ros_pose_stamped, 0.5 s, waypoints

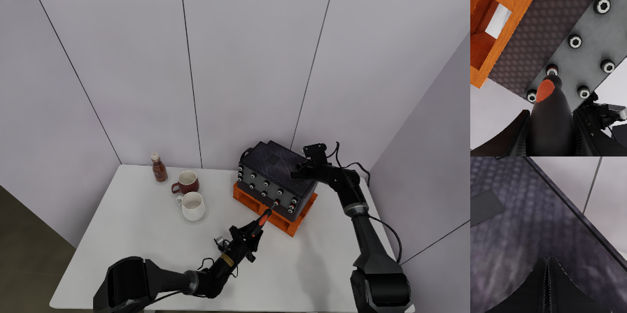R 492 -209 265, 71 30 -64, 39 -92 -1, 0. L 293 -62 169, 79 -61 5, 32 49 81, 32. Camera -66 8 901, 68 2 -74, 6 -100 3
right_pose: {position: {x: 0.4921, y: -0.2087, z: 0.2647}, orientation: {x: -0.887, y: -0.177, z: -0.417, w: 0.089}}
right_gripper: {position: 0.0000}
left_pose: {position: {x: 0.2927, y: -0.0618, z: 0.1694}, orientation: {x: 0.496, y: 0.479, z: 0.105, w: 0.717}}
left_gripper: {position: 0.0323}

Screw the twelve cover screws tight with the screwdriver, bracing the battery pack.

right_pose: {position: {x: 0.4913, y: -0.2087, z: 0.2567}, orientation: {x: -0.892, y: -0.180, z: -0.404, w: 0.088}}
left_pose: {position: {x: 0.2957, y: -0.0663, z: 0.1712}, orientation: {x: 0.491, y: 0.482, z: 0.106, w: 0.719}}
left_gripper: {position: 0.0000}
